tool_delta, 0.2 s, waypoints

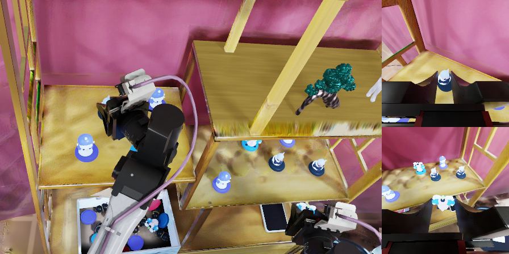R 441 779 388, 11 9 99, 99 0 -11, 48. L -31 666 530, -63 5 77, 78 -1 63, 29. Camera 1158, 17 79 59, 98 -22 0

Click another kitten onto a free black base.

R523485492501500500471 L484507504499495510489
